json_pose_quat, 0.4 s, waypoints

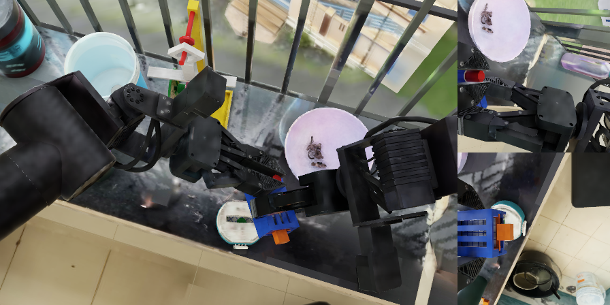R 300 -59 124, 12 53 -84, 0 85 53, 56. L 336 -71 151, -39 -77 -51, -91 27 30, 15. Camera 174 34 891, 28 -6 -96, -21 -98 0
{"right": {"position": [0.300, -0.059, 0.124], "rotation": [0.059, 0.015, 0.959, 0.276], "gripper": 0.056}, "left": {"position": [0.336, -0.071, 0.151], "rotation": [0.463, 0.578, -0.648, 0.179], "gripper": 0.015}}

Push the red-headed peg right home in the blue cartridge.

{"right": {"position": [0.301, -0.059, 0.125], "rotation": [0.060, 0.016, 0.959, 0.275], "gripper": 0.015}, "left": {"position": [0.336, -0.068, 0.147], "rotation": [0.461, 0.582, -0.646, 0.177], "gripper": 0.031}}
